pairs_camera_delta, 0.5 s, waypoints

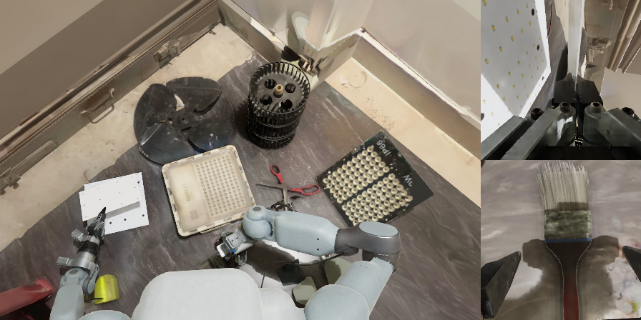R -52 353 1331, -36 53 77, -54 -79 29, 92. L -528 192 1394, 11 -78 61, -6 -62 -78, 2. Camera 1464, 0 -36 -93

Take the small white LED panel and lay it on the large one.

R: position x=-17 y=+34 z=+44 rotation rx=-0.3 ry=+0.1 rz=-0.2 grip=-1 | L: position x=-3 y=+17 z=+38 rotation rx=-0.8 ry=-0.7 rz=-1.6 grip=-2
